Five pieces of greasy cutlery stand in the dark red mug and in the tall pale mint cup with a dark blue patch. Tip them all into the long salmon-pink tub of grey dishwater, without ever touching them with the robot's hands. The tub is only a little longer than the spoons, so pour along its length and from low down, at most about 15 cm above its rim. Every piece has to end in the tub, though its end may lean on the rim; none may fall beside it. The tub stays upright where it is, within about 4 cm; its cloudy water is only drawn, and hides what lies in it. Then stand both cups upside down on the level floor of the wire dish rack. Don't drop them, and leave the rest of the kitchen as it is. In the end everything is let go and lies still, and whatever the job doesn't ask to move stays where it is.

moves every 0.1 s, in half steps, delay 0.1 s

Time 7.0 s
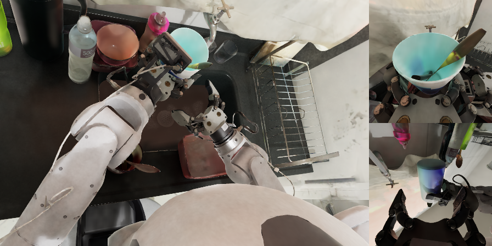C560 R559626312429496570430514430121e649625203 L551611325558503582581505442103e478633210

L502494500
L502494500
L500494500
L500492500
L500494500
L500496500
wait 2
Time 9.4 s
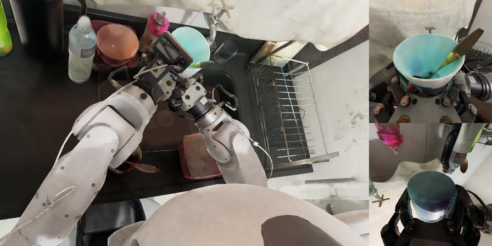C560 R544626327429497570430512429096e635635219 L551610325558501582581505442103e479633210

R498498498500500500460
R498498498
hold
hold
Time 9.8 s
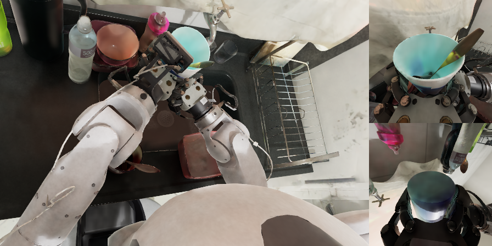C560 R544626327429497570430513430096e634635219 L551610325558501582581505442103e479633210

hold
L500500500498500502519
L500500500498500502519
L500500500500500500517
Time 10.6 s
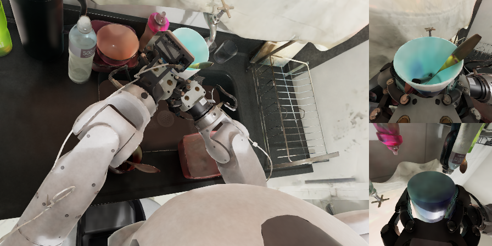C560 R544626327429498570430513429096e634635219 L552610325558502582581505442120e479633210

L492502488
L484500477
R513500496504504499490 L464498451
R528500491507506495490 L451496433
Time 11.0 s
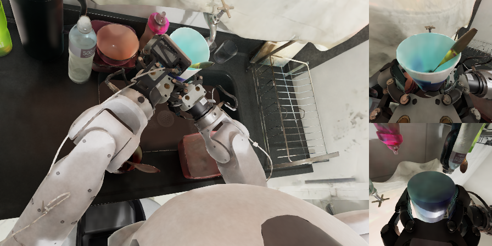C560 R545626327429497570430513430096e635635218 L549610322558502582581505442120e476632207

R559502478511512486490 L447518444506510501500
R583504467516518480490 L450538463514520502500
R606510451518522477490 L444566493513528498460
R622516442517526472490 L448578509509538493460
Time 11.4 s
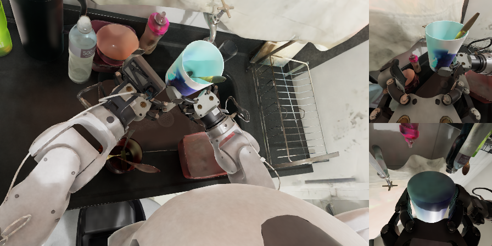C560 R558625323436496577425527440096e642630209 L540614312567495574574508433115e465627197

R627522436511526469490 L437584512507544497460
R625524434509526469490 L430582504506548501460
R625526434505528470490 L425584489502552513468
R625530432501528472490 L425584473496556524482e421440594
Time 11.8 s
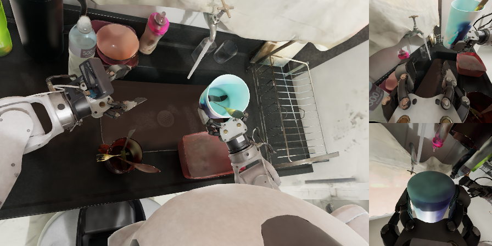C560 R584627311452498588422548459096e653613189 L529630309589491545546511412057e452621208

R623532432499528471490 L435566467493548529495e404410589
R625534432497530471490 L444558462492542535500
R624538430493530472490 L455548454494538537500
R626538430491530472490 L457542454494536537500
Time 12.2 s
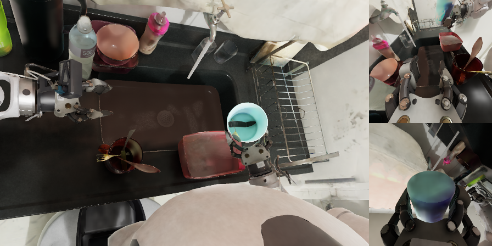C560 R609632299471505596427563475096e653593173 L516643301599511513511511401046e436606224

R617538433490530474490 L463534453492532535500e461400560
R612540436490528474490 L465534455494530537500
R590536448490522478490 L469530454494528534500
R576530458491520480490 L473524457495526532500
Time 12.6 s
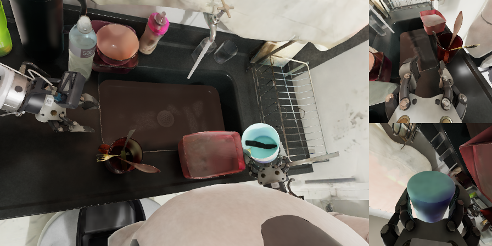C560 R631639286492513599435574485096e646579164 L508651291593535490487505401046e429588235

R549522472495514483490 L478522462495522528500
R534520481496508485490 L483518469496518524500
R515510493499504492490 L494516475497512518500
R509504497 L501514480498510512500
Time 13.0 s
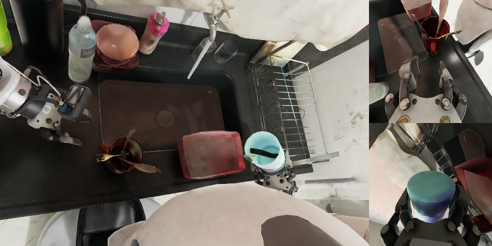C560 R640643281501516599442580487096e643577162 L503656284583551476473498404046e428577242

R504502499 L504506489499506504500
R504502499
R502502498
hold
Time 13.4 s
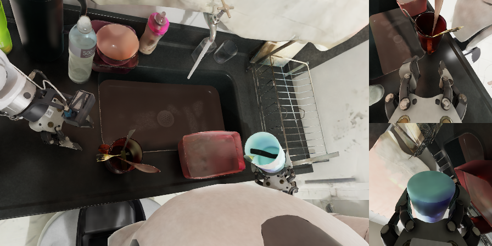C560 R641643281501516599443581487096e643577162 L503657282580553473470496405046e429575243

hold
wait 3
R504506501499500492490 L508506499
R508512501501500484490 L514512498
R510516504504500474490 L530524491
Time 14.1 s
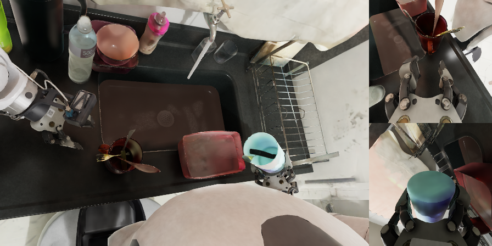C560 R641644281502516599446583488096e643578162 L504658282580554473470497405046e429576244

R511518506506500465490 L543532485e516502527
R507510507505500460490 L546532479e517498531
R505502507505500458490 L538530480
R497488506507500459490 L526520488
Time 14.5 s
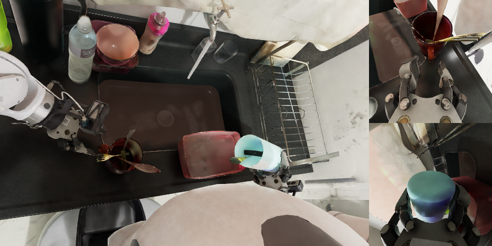C560 R643646282505512599471595490096e640583162 L512663280580554473470497405046e432577248

R495480505507500459490 L520514489
R489474506507500459490 L509508493498500500460
R487472506507500459490 L503502496498500500460e507484515
R485472506505502458490 L500502498500498500467e507478517
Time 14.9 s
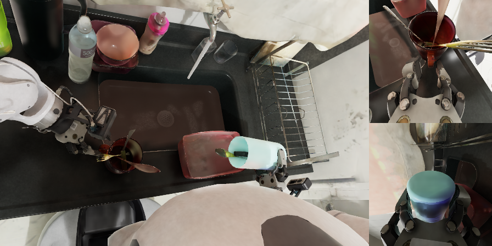C560 R641642283506506600503600494096e633586160 L516666279580553473470497405024e433578250

R483472505505502460490 L496502499500500502487
R479476505507500461490 L498500500500500502488
R473486503505500456490 L498500500500500502488
R477484502504502462490 L498502502500500500488
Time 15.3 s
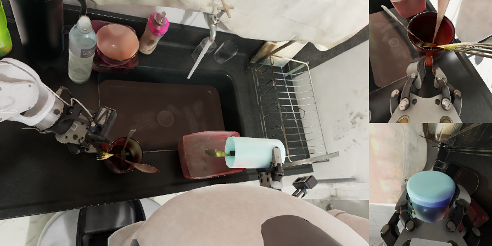C560 R637638284505501600534594497096e623589159 L516666278580554472470496405013e434575252

R483480503505502468490 L498502502e507482515
R518470501507500473490 Le509480518
R551464499506500475490
R547462500506498477490
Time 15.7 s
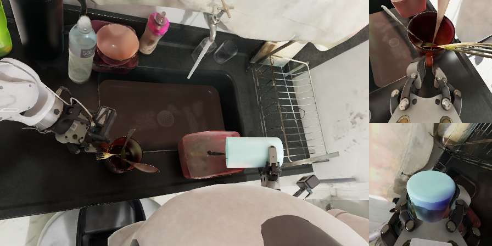C560 R637633284505496600555584501096e616590158 L516666279580553472470496405013e435573254

R526462502508496479490
R507444507509492483490
R496426511511492486490 Le509482516
R490412512512490488490 Le509480518
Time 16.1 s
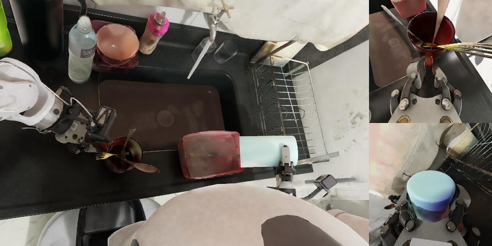C560 R641624285501490600565575507096e619588158 L516666279580553473470497405013e435573254

R494412511512490490490
R497430508510490491490
R495448505507492495490
R497474504
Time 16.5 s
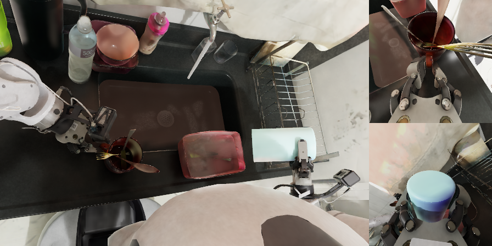C560 R641609287494483598569571516096e621584157 L516666278580553472469496405013e436571256

R498490502 Le505490509
Le505490507
hold
hold
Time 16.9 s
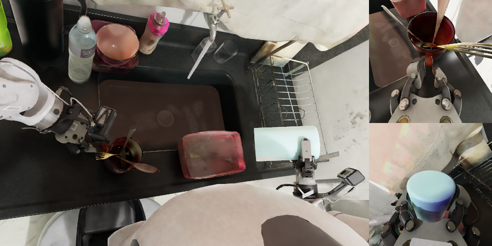C560 R640607287493483598569570518096e623583157 L516666278580553472469496405013e436570257

hold
hold
R499486508501496496490 L504486501
R495478515501494492490 L506474501
R492462523503484480490 L533454508509506495490
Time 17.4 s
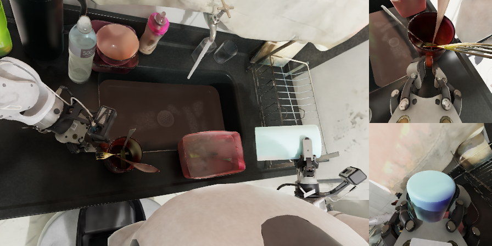C560 R640605288491482598570569519096e625583157 L515665279579554472469496405013e437569257

R491448527505474470490 L558440514518510491490
R491434531505464458490 L595434524527518484490
R490430533506458450490 L617440528534524481490
R498436538507456444490 L627444528538530480490
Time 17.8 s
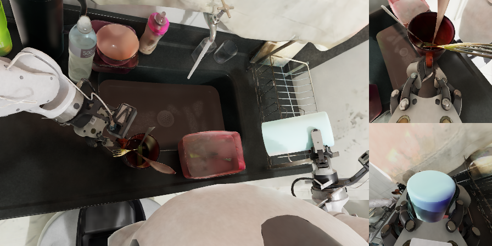C560 R638594294468484593578551536096e639581161 L528656283580554474462512408013e439566260

R507440542506458444490 L627446528538532480490
R525450557503466448490 L626444536538532480490e563518549
R539460570503470450490 L623442539538530482490e567518546
R560486587500486464490 L624452544535524486490
